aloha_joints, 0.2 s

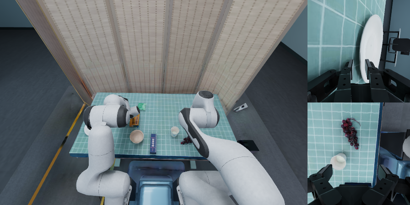R joints 1 -41 1 -154 0 112 46, 326 -243 296, -2 0 -100, -100 -1 2, 85. L joints -3 37 2 -118 67 113 71, 500 424 27, -14 86 -49, -8 48 87, 22. Camera -74 3 1061, 62 1 -78, 1 -100 0
[-0.059, 0.652, 0.036, -2.066, 1.166, 1.972, 1.245, 0.26, 0.011, -0.709, 0.015, -2.688, 0.007, 1.962, 0.796, 1.00]

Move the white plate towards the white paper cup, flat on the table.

[-0.042, 0.648, 0.043, -2.075, 1.184, 1.985, 1.245, 0.26, 0.011, -0.709, 0.015, -2.688, 0.007, 1.962, 0.796, 1.00]
